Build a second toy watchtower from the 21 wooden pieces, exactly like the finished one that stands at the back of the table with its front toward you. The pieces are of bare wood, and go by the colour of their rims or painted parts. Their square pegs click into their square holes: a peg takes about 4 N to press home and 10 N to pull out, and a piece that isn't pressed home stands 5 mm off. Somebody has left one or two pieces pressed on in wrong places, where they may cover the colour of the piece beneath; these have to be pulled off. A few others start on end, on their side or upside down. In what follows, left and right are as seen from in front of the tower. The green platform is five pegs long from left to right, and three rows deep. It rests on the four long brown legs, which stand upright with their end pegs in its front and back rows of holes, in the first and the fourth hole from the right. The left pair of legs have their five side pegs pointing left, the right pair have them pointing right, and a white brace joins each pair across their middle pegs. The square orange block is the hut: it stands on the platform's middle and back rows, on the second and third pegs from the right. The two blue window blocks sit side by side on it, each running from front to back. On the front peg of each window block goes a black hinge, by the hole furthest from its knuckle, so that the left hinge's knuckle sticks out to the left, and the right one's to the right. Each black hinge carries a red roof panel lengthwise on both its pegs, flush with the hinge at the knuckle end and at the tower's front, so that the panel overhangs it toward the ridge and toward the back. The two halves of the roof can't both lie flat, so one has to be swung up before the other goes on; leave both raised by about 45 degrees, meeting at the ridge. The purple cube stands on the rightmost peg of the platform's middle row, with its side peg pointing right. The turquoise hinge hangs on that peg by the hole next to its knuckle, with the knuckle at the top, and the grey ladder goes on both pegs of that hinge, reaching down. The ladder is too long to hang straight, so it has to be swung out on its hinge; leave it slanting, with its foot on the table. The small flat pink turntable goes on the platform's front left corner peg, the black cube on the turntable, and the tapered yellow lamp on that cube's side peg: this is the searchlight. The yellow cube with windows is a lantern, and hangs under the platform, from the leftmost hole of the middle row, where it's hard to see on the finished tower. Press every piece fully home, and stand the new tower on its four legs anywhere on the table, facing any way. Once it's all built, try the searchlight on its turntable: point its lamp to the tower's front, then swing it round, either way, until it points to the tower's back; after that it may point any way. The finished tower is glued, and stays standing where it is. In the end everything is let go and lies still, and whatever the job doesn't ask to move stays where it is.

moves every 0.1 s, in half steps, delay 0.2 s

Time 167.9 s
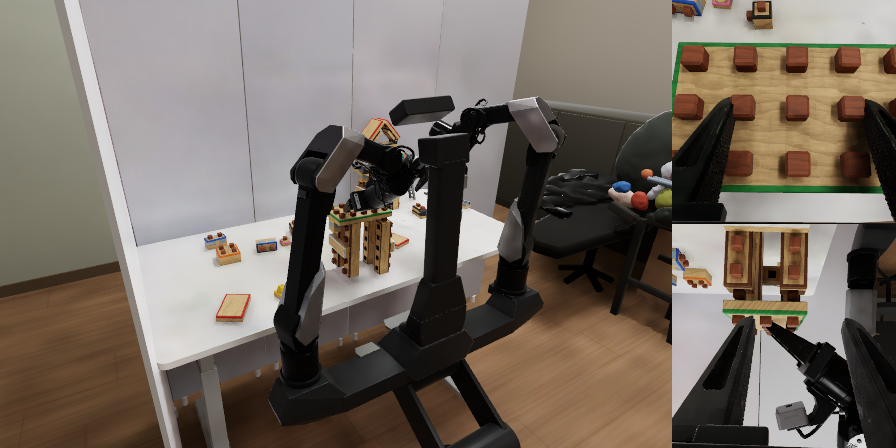C525 R562604523438571468546500411050 L516608508462557573589501545077

L495514498
L497516499
L497514499
L497508499
L497506499
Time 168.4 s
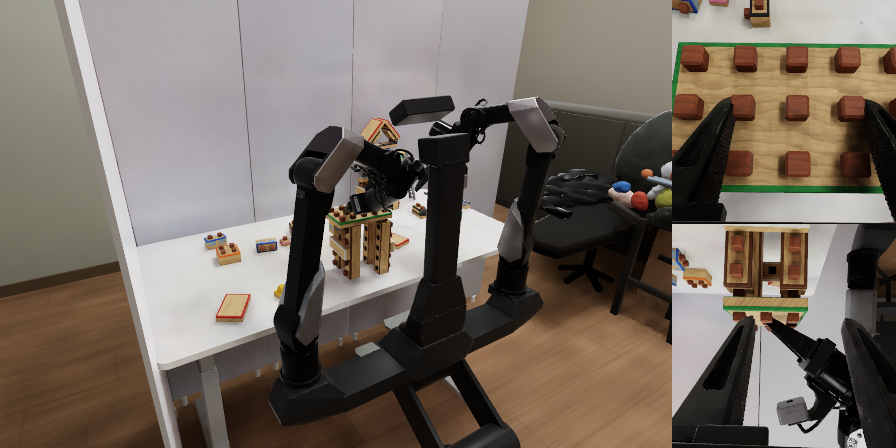C525 R562604523438571468546500411050 L516610508463557574589499545077

L497504499
L497504499
hold
hold
hold
hold
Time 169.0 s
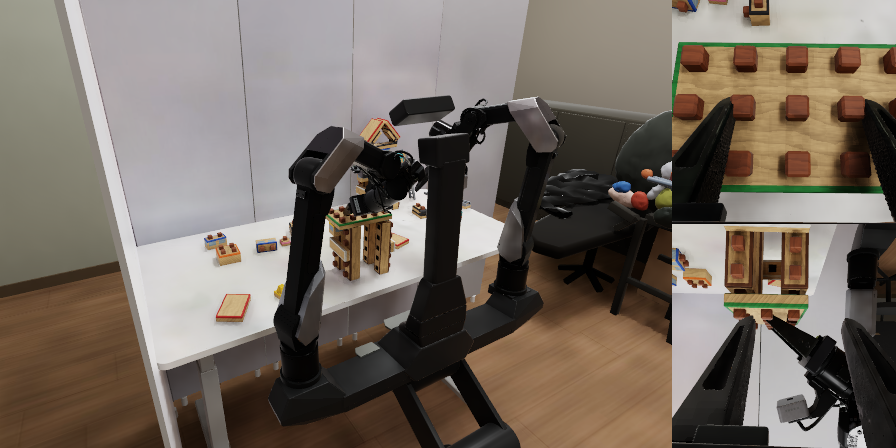C525 R562604523438571468546500411050 L516610508463557573589500545077

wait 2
L499510496495502504490
L498520494491502505490
L497528492490502508490
L497534491488504508490
L495542487484504510490
L494552481479506513490
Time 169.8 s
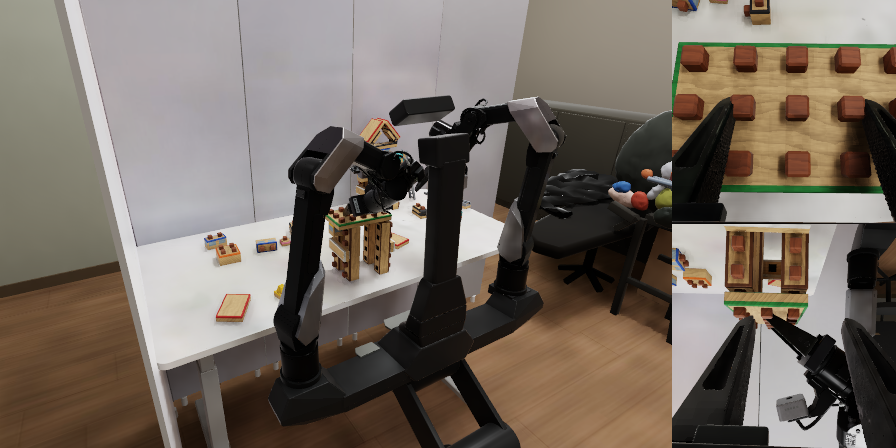C525 R562604523438571468546500411050 L516611508463557573589500545077

L492558477474506517490
L489566474469508519490
L489560474470508519490
L492556475472508518490
L494538483483504512490
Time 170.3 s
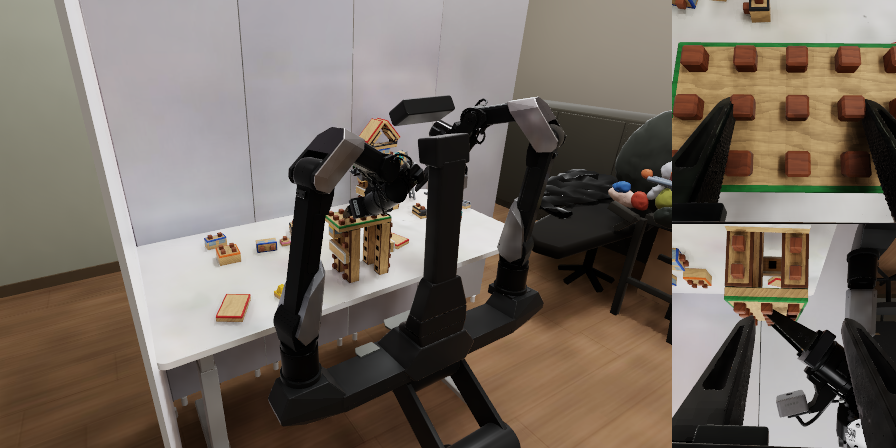C525 R562604523438571468546500411050 L516612508463557573589500545077

L497520491492502507490
L499504496499500503490
L501490502506498498490
L501490502
L500492500
L500494500
L500494500
L501494502
L501494502
L501494502
L501496502
